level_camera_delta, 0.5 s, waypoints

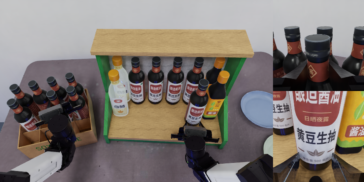R 190 776 414, 14 26 96, 99 0 -14, 47. L -344 659 464, -45 2 89, 89 1 45, 28. Camera 871, -4 80 60, 100 5 0

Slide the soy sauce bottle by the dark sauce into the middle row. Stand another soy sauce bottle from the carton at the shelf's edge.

R500503528500497499499 L502480501501501499482
